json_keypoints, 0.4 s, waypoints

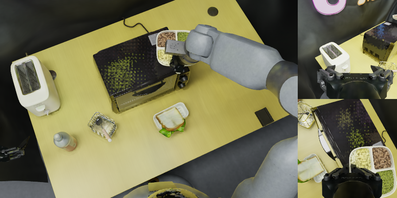R 530 -80 282, 24 22 -95, 97 -15 20, 6. L 305 476 317, 77 -28 -57, -36 -93 -3, 102. Camera 84 35 1249, 31 -2 -95, -7 -100 0
{"right": {"points": [501.6, -106.5, 395.5, 517.4, -77.9, 279.3, 542.4, -81.9, 284.6]}, "left": {"points": [213.0, 508.8, 385.6, 283.4, 418.8, 314.6, 327.4, 532.3, 318.8]}}

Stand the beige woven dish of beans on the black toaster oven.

{"right": {"points": [505.2, -33.7, 382.3, 516.5, -1.5, 266.9, 536.0, 0.4, 271.0]}}
